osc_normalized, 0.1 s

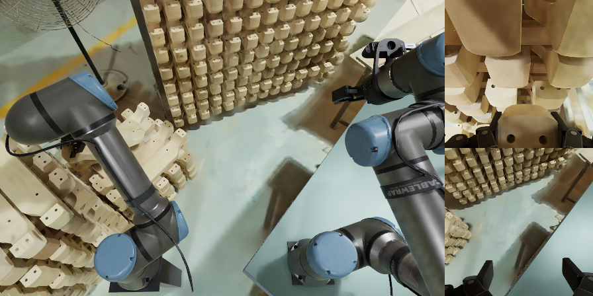R 367 -353 408, 46 0 -89, 1 -100 1, 87. L 471 685 -56, -52 47 -71, 62 78 7, 62. Camera -95 10 961, 50 -1 -87, -1 -100 1

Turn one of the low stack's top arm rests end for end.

[0.000, 0.000, 0.000, 0.000, 0.000, 0.000, -1.00, -0.002, 0.010, -0.148, 0.006, 0.005, 0.000, 0.49]
